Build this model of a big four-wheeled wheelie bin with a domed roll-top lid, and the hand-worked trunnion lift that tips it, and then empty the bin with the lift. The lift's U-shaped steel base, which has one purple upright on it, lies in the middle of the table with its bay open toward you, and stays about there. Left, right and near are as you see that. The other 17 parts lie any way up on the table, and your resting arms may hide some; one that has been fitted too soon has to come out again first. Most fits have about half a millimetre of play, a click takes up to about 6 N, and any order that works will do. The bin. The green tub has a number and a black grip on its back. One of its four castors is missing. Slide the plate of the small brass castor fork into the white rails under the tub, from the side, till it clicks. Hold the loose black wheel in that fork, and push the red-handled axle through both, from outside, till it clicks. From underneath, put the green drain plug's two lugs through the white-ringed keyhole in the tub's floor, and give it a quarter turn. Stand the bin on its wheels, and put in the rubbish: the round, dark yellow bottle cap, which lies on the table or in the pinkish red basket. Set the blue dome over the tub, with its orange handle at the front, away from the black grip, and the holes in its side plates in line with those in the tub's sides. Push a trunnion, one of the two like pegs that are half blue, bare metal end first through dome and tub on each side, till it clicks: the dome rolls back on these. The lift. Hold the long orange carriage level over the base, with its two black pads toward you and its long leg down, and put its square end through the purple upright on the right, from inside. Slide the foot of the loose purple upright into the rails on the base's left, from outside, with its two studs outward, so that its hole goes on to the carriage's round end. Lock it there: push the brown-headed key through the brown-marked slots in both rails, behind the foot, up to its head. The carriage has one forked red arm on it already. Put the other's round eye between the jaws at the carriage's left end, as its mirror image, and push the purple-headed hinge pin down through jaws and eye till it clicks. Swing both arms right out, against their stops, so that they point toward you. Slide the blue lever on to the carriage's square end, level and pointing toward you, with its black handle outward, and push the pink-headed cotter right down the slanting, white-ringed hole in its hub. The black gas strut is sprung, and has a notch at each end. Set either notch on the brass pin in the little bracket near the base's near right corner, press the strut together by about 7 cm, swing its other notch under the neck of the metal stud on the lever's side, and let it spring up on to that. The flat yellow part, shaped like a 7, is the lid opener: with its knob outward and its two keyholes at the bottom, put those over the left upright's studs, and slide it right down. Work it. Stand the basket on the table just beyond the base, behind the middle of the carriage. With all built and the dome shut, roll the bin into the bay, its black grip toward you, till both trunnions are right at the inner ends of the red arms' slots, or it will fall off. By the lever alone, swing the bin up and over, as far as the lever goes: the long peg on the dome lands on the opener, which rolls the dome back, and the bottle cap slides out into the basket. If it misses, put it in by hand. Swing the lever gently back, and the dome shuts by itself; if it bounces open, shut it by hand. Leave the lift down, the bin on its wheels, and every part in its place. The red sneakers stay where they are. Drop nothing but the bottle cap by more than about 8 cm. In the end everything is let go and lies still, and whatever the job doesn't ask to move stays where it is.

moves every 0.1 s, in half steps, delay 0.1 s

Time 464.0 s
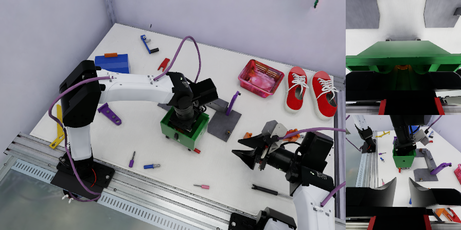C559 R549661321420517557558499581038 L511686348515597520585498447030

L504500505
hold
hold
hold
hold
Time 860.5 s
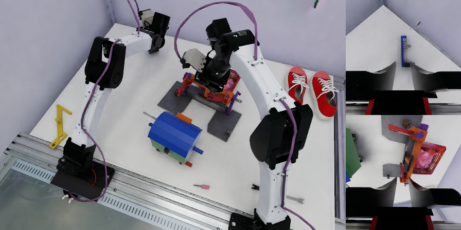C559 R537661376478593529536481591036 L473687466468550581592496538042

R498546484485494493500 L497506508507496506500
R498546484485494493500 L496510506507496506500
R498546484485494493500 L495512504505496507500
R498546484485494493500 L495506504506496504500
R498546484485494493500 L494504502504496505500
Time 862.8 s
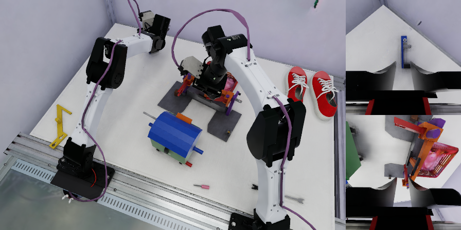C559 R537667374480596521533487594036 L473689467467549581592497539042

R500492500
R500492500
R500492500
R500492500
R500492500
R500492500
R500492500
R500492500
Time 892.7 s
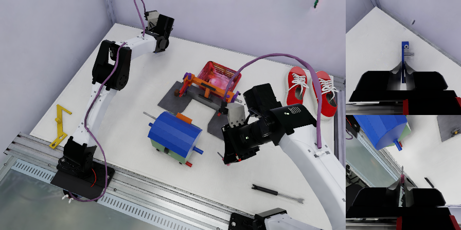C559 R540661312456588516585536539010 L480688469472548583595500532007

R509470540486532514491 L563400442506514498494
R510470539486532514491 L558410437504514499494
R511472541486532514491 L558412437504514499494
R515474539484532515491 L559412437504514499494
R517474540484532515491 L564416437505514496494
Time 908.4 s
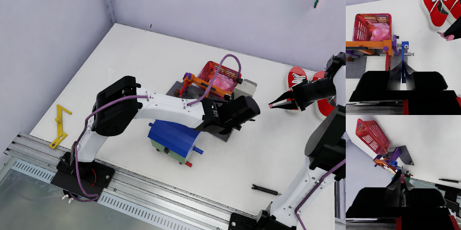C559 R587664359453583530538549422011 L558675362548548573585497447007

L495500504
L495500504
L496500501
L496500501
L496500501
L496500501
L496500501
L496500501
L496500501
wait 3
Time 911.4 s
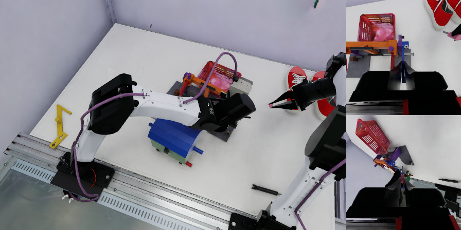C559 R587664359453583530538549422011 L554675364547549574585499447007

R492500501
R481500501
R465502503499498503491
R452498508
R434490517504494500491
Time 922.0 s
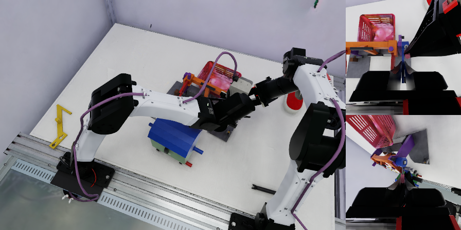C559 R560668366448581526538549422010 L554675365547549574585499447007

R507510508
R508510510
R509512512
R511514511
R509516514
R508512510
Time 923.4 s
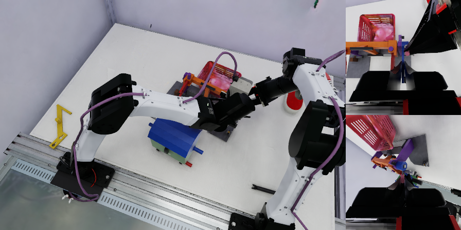C559 R561670367448582526538549421010 L554675365547549574585499447007

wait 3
R507506506504500499491
R510510509505500496491
R510510509
R509508507
R509508507
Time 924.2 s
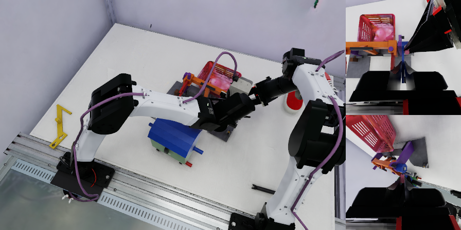C559 R562671369449582526538549422010 L554675365547549574585499447007

R507508508
R507508508
R507508508
R508506505
R507508506
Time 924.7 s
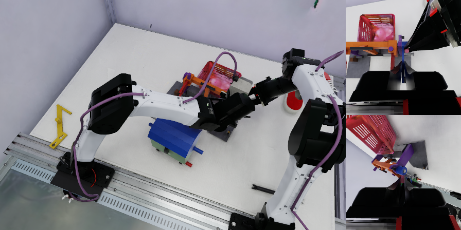C559 R563672370449582527538549422010 L554675365547549574585499447007

R507508508
R507508508
R507508508
R507508508
R507508508
R505508507
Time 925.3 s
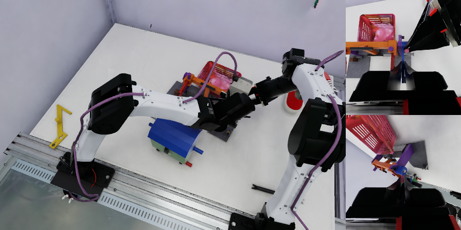C559 R563672370449582526538549422010 L554675365547549574585499447007

R505508507
R505508507
R505508507
R501504504501498497491
R498500501
R497500499500498500491
R499498498
R499496496
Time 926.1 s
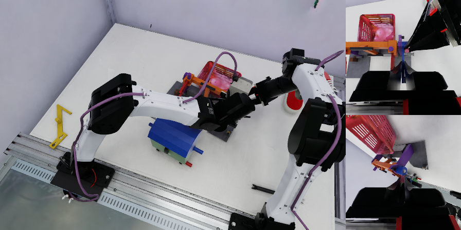C559 R563672370448582526538549422010 L554675365547549574585499447007

R499496496500498500514 L500500500500500500514
R499496496500498500512 L500500500500500500509
R499496496500498500511 L500500500500500500508
R498494494 L497506497
R498490494 L496508495498502505500
R498490494 L495508493498502505500
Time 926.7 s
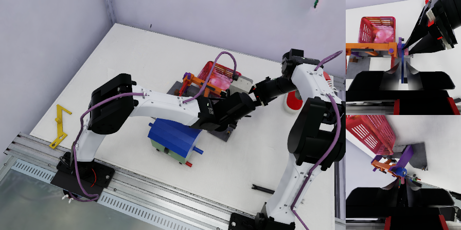C559 R563673370448582526539549422022 L555673365547547575585497448016

R498488494 L495508493498502505500
R497490493 L496508495498502505500
R497490493 L496508495498502505500
R496492491 L496508495498502505500
R496492491 L496508495498502505500
R496492491 L496508495498502505500
R496492491 L496508495498502505500
R496492491 L496508495
R496492491 L498506494
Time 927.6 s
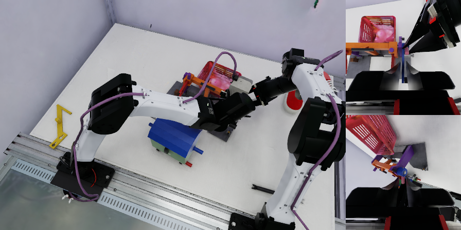C559 R563673370449582526539549422022 L555674365547547575585498448016

R497492493 L500504496
R497492493 L500502496
R498492494 L502502495
R498492494 L503502497
R499492496 L503502497
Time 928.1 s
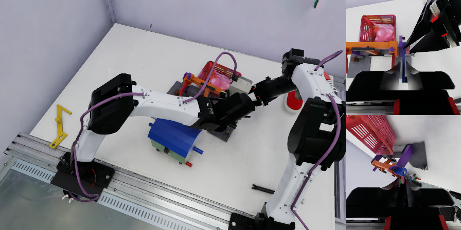C559 R563673370448582525539548422022 L554674365546548575585499448016

R499492496 L503502497
R497492497 L503500497
R497492497 L503500497
R497492497 L503502497
R499492496 L503500497
R499492496 L503500497
R499492496 L503500497
R499492496 L503500497
R497492497 L503500497
R497492499 L503500497
R497492499 L503500497
R497492499 L503500497
R509478495 L500486494
R518464491 L497472493
R530440478501498497500 L492446490
R540422465504494494500 L486422490
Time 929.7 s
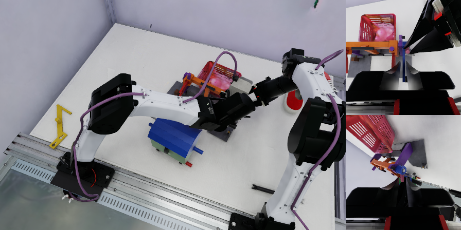C559 R563670369448582524540548422022 L554674365546549574585500447016

R534428438506486487500 L475416497
R520440413506476483500 L467422502
R506458414506474481500 L467446504
R501474406503470480500 L469468503
R501490401500468478500 L469484508
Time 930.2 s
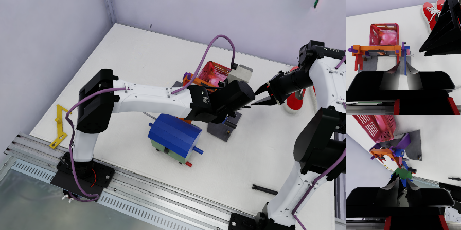C559 R568657358452584525551550430022 L551659364548547574585497447016

R503502411499470481500 L471494509498500507500
R503498407501468480519 L471496509500500506500
R505496406502466478519 L471498507500502506500
R505498412501468480514 L475500503
R506498408500466478500 L475504503500502506500
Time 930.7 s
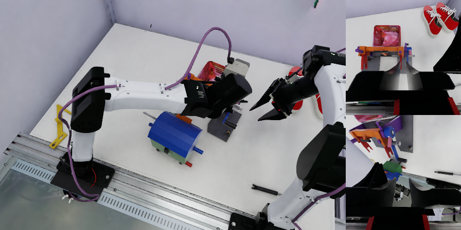C559 R568655342457588519568545442040 L548656365548547574585496447016

R507500405500464478500 L478508504500502506500
R507506412497468482500 L480514503501502508500
R507514416497462480500 L482516503501500508500
R506524421499458479500 L484516504501500508500
R505540430498452477500 L485514501501500508500
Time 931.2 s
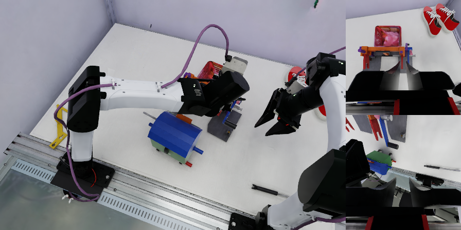C559 R568653328464592515582539459040 L547655365548547574585495447016

R506548438497448475500 L486514503501500508500
R509548450499446475500 L486514503501500508500
R513552456499448475500 L488512502502500506500
R517552459502448476500 L489510504
R520550462503448475500 L489510504
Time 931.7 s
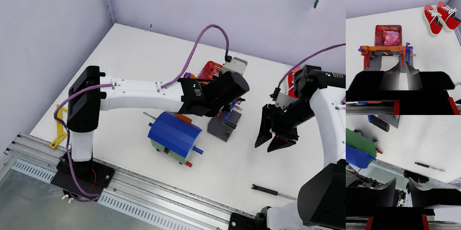C559 R568661318471596504595529486040 L546656365548548573585496447016

R521546466503446475500 L489510504
R522546468503446475500 L489510504
R525546469502446476500 L489510504
R527546469502446476500 L489510504
R527544470500446477500 L491508504
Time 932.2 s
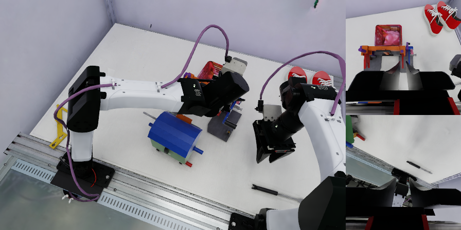C559 R569667311481598499597519513040 L546656365548548573585497447016

R528542472500446477500 L494504502
R528542472500446477500 L499498503
R531542473498446477500 L501496502
R531540473498446477500 L501496502
R532538477498446477500 L501496502
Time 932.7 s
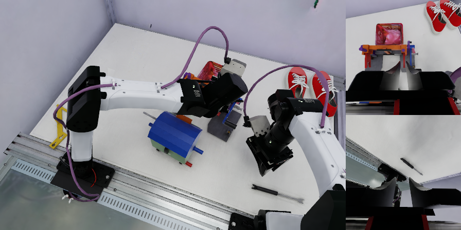C559 R573674304493600494588509546040 L545657366547549573585499447016

R532538477496446478500 L501496502
R532536477495446476500 L501496502
R533534479493446477500 L499496503
R533534481493446477500
R535532480493446477500
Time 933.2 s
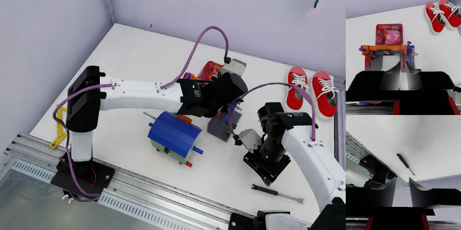C559 R576679300505600492570502572040 L545657366547548574585498447016

R536532482493446477500
R534530483491448478500
R531528486491452478500
R530526489490458480500
R529522491493462481500
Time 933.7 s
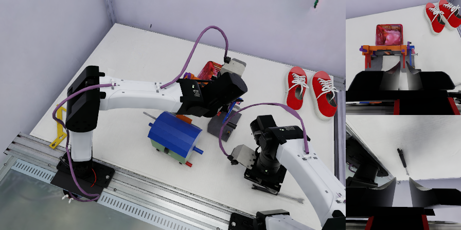C559 R580684296515599492548500588040 L545657366547548574585498447016

R527524492494470483500
R525524493494474485500
R521524494495482487500
R518522497496488489500
R516522498496492491500
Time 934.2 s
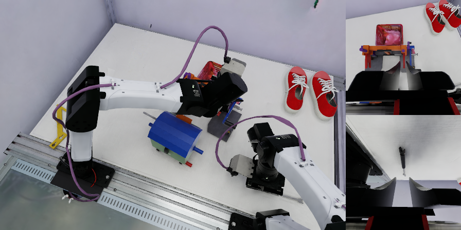C559 R582688296521598494534499594040 L545657366547548574585498447016

R516524496496496491500
R515524494496496491500
R517522494496498491500
R514516492495500493500
R514512492495500493500
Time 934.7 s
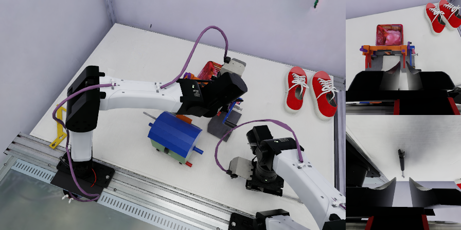C559 R583690296522598495531498595040 L545657366547548574585498447016

R512510493495500493500
R512510491495500491500
R513510489493502492500
R513510489493502492500
R514510486493502492500
R512508487493502492500
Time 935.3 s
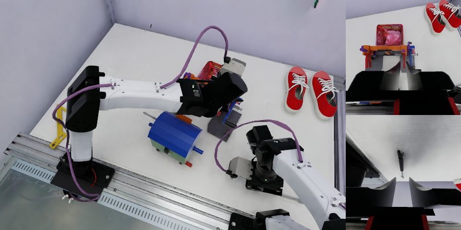C559 R583690296522598496530498595040 L545657366547548574585498447016

R512508487493502492500
R513508489493502492500
R513508489495502493500
R513508489495502493500
R513508489495502493500
R513508489495502491500
R513508489495502491500
R513508489495502491500
R513508489493502494500
R513508489493502494500
R511508489493502494500
R509506490495500493500
R509506490495500493500
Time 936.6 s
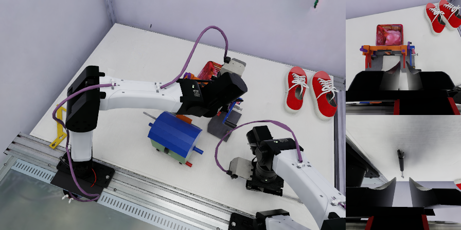C559 R583691296522597495531498595040 L545657366547548574585498447016

R507506491496500495500
R508506493496502495500
R508506493496502495500
R508506493496502495500
R505508492500502494490
R503510492505502492490
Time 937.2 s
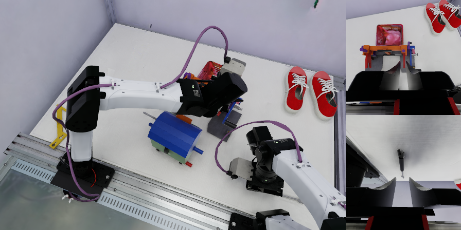C559 R584691296523597495531498595038 L545657366547548574585498447016

R499512492514502491493
R492512497524502489500
R487512501532502488500
R487516499538504488500
R490518502536508488500
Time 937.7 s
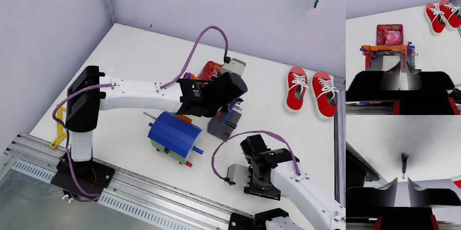C559 R582693294527596504527488596031 L545657366547548574585498447016

R495520504534510489500
R503518507524512491500
R508518510517512494500
R508512510511510496500
R508512510509508496500
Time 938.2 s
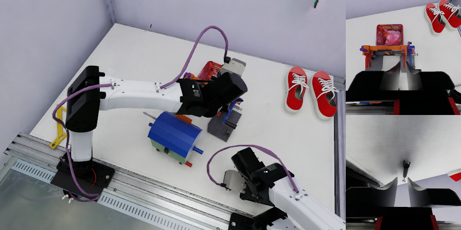C559 R581697294531593517526474593031 L545657366547548574585498447016

R508512510507506497500
R510514505506506498500
R510512505503506497500
R508510505503504497500
R507506506
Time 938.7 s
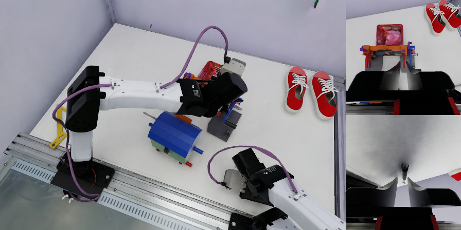C559 R582699295531593519529471591031 L545657366547548574585498447016

R507504506
R506502504
R507502502
R507502502
R507502502
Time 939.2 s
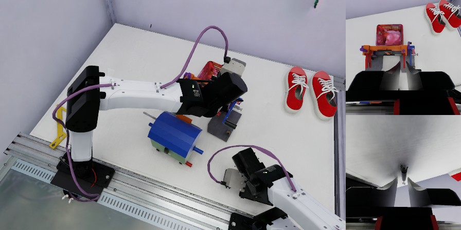C559 R582699295531593520529471591031 L545657366547548574585498447016

R507502502
R507502502
R507502502
R506502500
R506500500
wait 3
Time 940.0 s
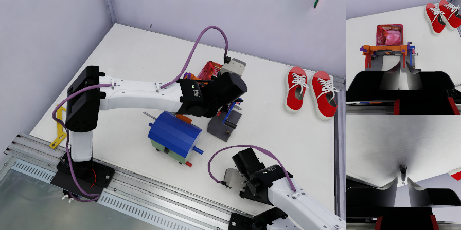C559 R582700295532593520529470591031 L545657366547548574585498447016

R503502503499500498489
R504502505501500497490
R504502505502500499492
R504504505
R503504503
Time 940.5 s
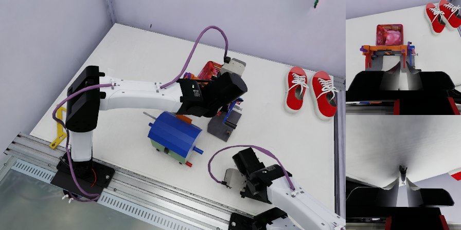C559 R583700295534592519529471591021 L545657366547548574585498447016

R501506502
R498506501
R496506501
R496506500499500503480
R496506500499500503480
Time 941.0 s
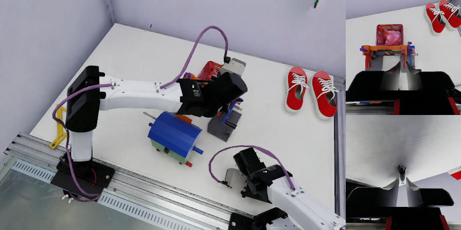C559 R584700296534592520528470591014 L545657366547548574585498447016

R496504500499500503488
R496504501501500504488
R494504502501500504488
R494504502
R496506500
R496504500
R496504500
R496504500
R496506500
R496506500
R496506500
R496504500
R496504500
R496502500495500504490
R496500500491500505490
R496498500480500510490
R494496500471500513490
R491496499461498517490
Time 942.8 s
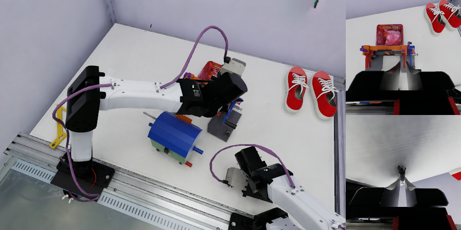C559 R585700296534593514530475592014 L545657366547548574585498447016

R489496498456494519490
R486496497457494521490
R487500494457494521490
R487500494460494519490
R487500494466494517490
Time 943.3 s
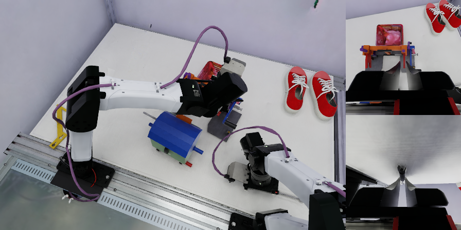C559 R585700297527596490531501595014 L545657366547548574585498447016

R487500494472496517490
R487500494478498515490
R487500494485498512490
R487500494489498511490
R486500492493500509490
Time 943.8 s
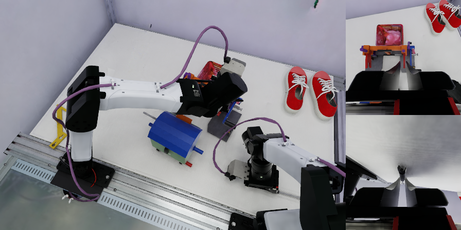C559 R585700297524595480529512595014 L545657366547548574585498447016

R486500492493500509490
R486500492495502508490
R486500492495502508490
R486500492493502509490
R486500492493502509490
R486500492495502508490
R486498492495502508490
R486498492495502508490
R486496492495502508490
R486496492495502508490
R486496492495502508490
R486496492495502508490
R486496492495502508490
R489494493495502508490
R492494497496500506490
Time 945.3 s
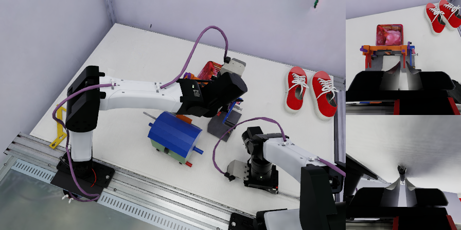C559 R584700296521595479529515595014 L545657366547548574585498447016

R497494499
R500494500
R503494501
R503494503
R503494503
R503494503
R503494503
R503494503
R503494503
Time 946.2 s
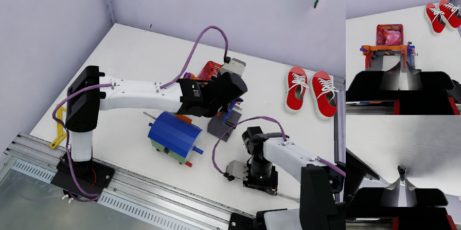C559 R583700296520595477529517594014 L545657366547548574585498447016

R503496503
R503496501
hold
hold
hold
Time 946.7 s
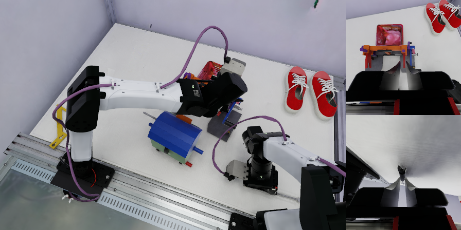C559 R583699296520595477529517594014 L545657366547548574585498447016

hold
R501500502
R501502502
hold
R503504501
R503504501
R501504502
R501504502502500499518
R501504502502500499518
R501504502502500499516
R501504502
R503504501
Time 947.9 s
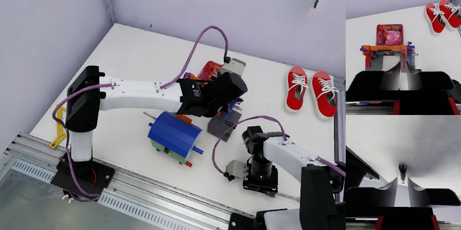C559 R583699296520595477529517594030 L545657366547548574585498447016

R503504501
R501504502
hold
hold
hold
R503504501
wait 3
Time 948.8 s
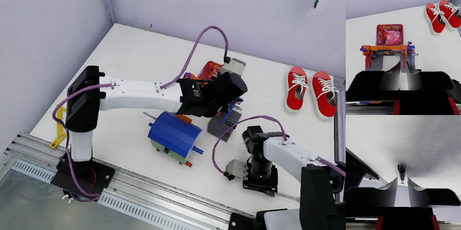C559 R583700296519596478529516594030 L545657366547548574585498447016

R501502497
R501502497
R502502495
R502502495
R502502495
R502502495
R502502495
R502500495
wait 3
R501500497503500497500
R499502498509500495500
R500504500514500492500
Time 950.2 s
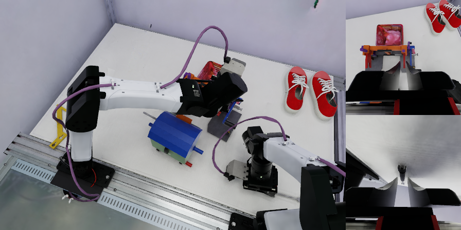C559 R583700296520596478529516594030 L545657366547548574585498447016

R499504503520502490500
R498504505521502492500
R498504505521504492500
R496504506517506494500
R496504506515504494500
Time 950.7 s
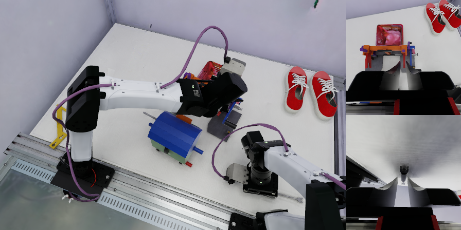C559 R584701295523596487528506596030 L545657366547548574585498447016

R496502506511504496500
R496502506511504496500
R496502506507504497500
R496502506506504498500
R496502506506504498500
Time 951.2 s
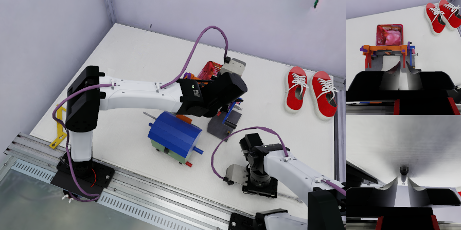C559 R584701295526596491528502596030 L545657366547548574585498447016

R496502506506504498500
R496502506
R496502506
R496502506
R496502506
